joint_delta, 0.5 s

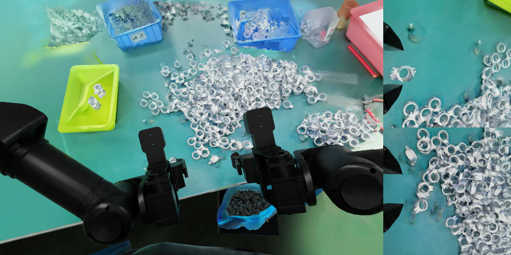R joints -102 -54 117 -146 -133 2 -70, 344 -93 118, 48 12 -87, 25 -97 0, 41. L joints -99 37 -135 -150 124 -48 90, 322 121 81, 48 13 -87, 26 -97 0, 48. Camera 150 0 698, 43 9 -90, 4 -100 -8

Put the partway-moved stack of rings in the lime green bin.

R492470508493508521511501 L479435471502523437488501
